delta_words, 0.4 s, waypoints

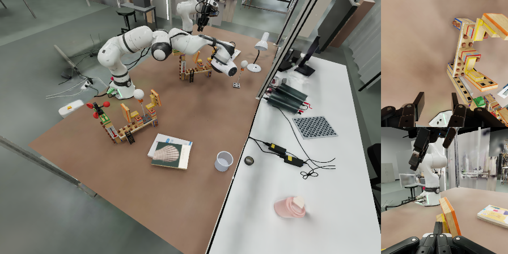R 246 633 1246, -20 13 97, 98 0 20, 0. L 113 538 1439, -27 83 -49, 45 -35 -83, 45. Camera 860, 5 80 60, 100 -6 0

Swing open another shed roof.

R away 6 tipaway 0 close 1 L right 0 close 1
